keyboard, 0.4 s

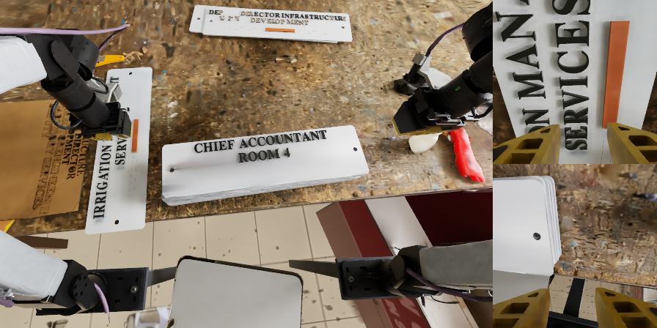R 333 409 236, -19 98 -4, 97 19 12, 32. L -303 508 271, 2 100 -2, 99 -2 12, 33. Camera 554, 2 93 36, 100 -2 0

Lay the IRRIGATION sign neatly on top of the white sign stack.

L> a1 x1
